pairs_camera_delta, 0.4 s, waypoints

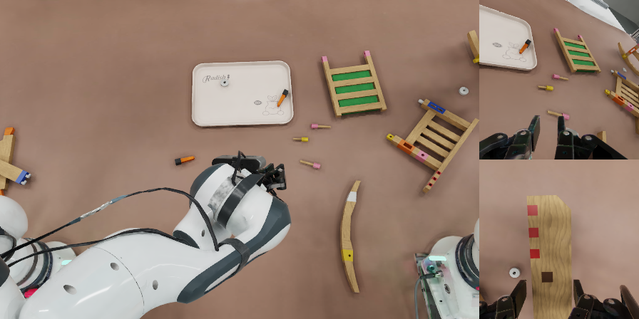R 768 -355 1023, 3 39 92, 93 -35 12, 56. L 92 25 938, 53 -37 76, 82 2 -57, 21. Camera 1034, -2 -35 -94

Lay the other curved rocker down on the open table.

R: position x=+0 y=-4 z=-10 rotation rx=-0.1 ry=+0.1 rz=+0.0 grip=+24 | L: position x=+0 y=+0 z=+0 rotation rx=+0.0 ry=+0.0 rz=-0.1 grip=+1
